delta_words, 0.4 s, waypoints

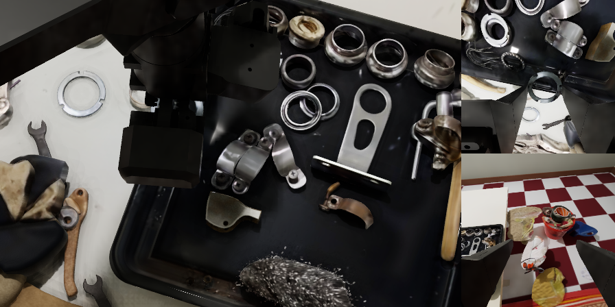R 365 474 47, 33 62 71, 90 0 -43, 85. L -49 700 276, -1 100 0, -8 0 -100, 43. Camera 749, 0 95 31, 100 0 0

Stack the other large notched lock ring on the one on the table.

R right 0 L left 88 down 15 away 32 ccw 14 close 5
